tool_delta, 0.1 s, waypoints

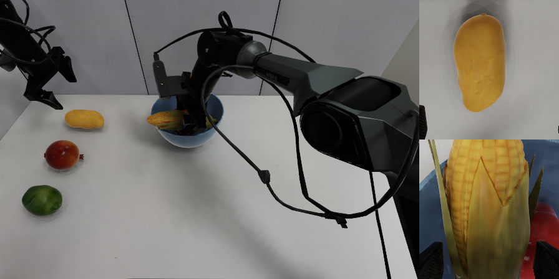R -65 412 428, -37 92 15, -25 -25 93, 60. L -391 382 493, 8 98 17, 7 -18 98, 90. Camera 521, 0 76 65, 100 0 0

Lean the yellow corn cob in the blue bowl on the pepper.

R500497460500500500504 L500500500501500500499
